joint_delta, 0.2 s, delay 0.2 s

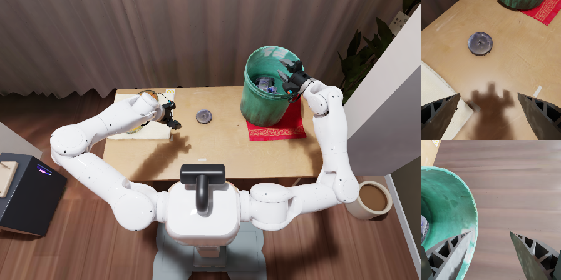R joints -53 -23 76 -93 -10 -19 37, 583 -314 447, 85 49 -18, 15 9 98, 49. L joints -33 -38 46 -103 -94 39 -12, 473 154 199, 30 -36 -88, -77 -64 0, 73. Camera -191 -34 1238, 47 1 -88, 0 -100 -2

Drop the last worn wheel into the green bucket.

R473497505407536645520451 L528482494522479476522442
